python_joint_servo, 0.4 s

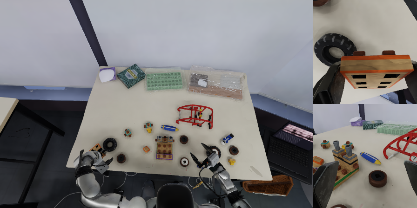R joints 3 -65 19 -14 61 -20 22, 283 -149 132, 75 66 -3, 66 -75 -7, 80. L joints -90 97 -105 36 32 -61 -25, 234 389 76, 22 8 -97, -69 72 -10, 63. Camera 71 60 1021, 48 2 -88, 4 -100 0
right.servo_j([0.059, -1.135, 0.337, -0.239, 1.071, -0.356, 0.392])
right.gripper.move(0.080)
left.servo_j([-1.567, 1.685, -1.832, 0.626, 0.564, -1.056, -0.440])
left.gripper.move(0.063)

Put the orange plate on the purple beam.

right.servo_j([-0.217, -0.925, 0.463, 0.098, 1.085, -0.438, 1.048])
right.gripper.move(0.081)
left.servo_j([-1.684, 1.565, -1.947, 0.515, -0.485, -1.007, -1.221])
left.gripper.move(0.050)
